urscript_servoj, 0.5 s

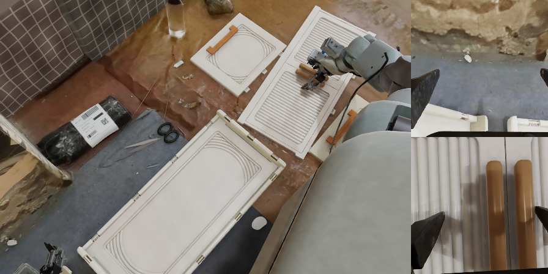R joints -76 39 27 26 30 -1 -39, 161 -752 21, 38 -8 -92, -5 -100 7, 94. L joints 70 -74 -25 -101 -14 37 0, 544 215 243, 80 -12 -58, -14 -99 0, 101. Camera 137 52 1204, 19 -32 -93, -87 -50 0
servoj([-1.3188, 0.6869, 0.4793, 0.4586, 0.5321, -0.0238, -0.6861]) # right
rq_move(18) # right
servoj([1.2194, -1.2959, -0.4308, -1.7610, -0.2478, 0.6437, 0.0079]) # left
rq_move(0) # left

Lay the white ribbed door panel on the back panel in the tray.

servoj([-1.2006, 0.6818, 0.4380, 0.2952, 0.4914, 0.0376, -0.7505]) # right
rq_move(19) # right
